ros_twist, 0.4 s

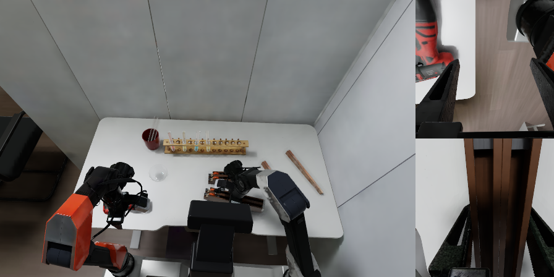R 281 -84 31, 2 20 -98, 99 -16 -1, 42. L 124 313 183, -15 2 -99, -98 -12 15, 70. Camera -92 4 1042, 56 3 -83, 8 -100 1

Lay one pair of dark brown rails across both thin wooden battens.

right_twist: {linear: {x: 0.022, y: -0.092, z: 0.082}, angular: {x: -0.03, y: 0.01, z: 0.20}}
right_gripper: {position: 0.000}
left_twist: {linear: {x: 0.000, y: 0.000, z: 0.000}, angular: {x: 0.00, y: 0.00, z: 0.00}}
left_gripper: {position: 0.070}
